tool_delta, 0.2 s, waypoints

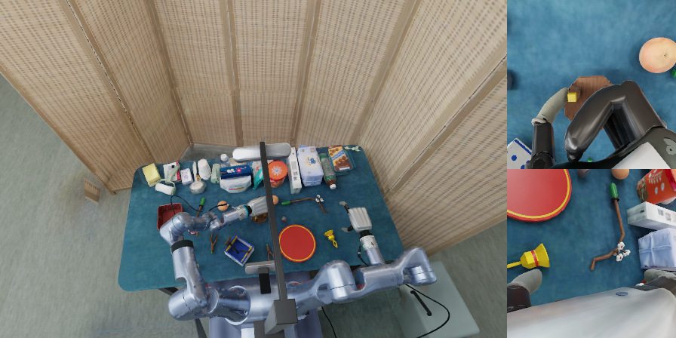R 393 1149 480, -50 77 40, -5 -49 87, 105, tips -13 65 141, -17 159 142, -32 80 99, -43 85 79, -59 88 69. L 2 1251 566, -4 99 15, 96 0 28, 56, tips 16 85 129, 33 138 145, 27 81 76, 46 85 70, 60 86 57. Camera 1324, -1 84 54, 100 2 0

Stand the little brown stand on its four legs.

R531504519502513494500 L493508495499484491456i500500500
